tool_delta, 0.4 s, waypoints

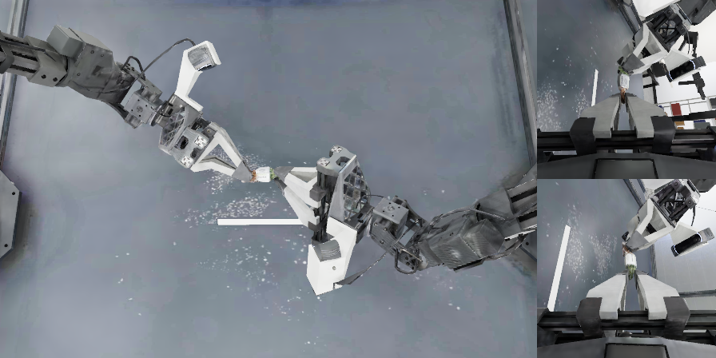R 23 688 214, -81 30 51, -1 -87 49, 9. L -48 690 220, 81 29 -51, 1 -88 -48, 5. Camera 788, -1 96 29, 100 1 0

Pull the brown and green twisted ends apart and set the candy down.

R500498503501500499499 L500500500500500500495
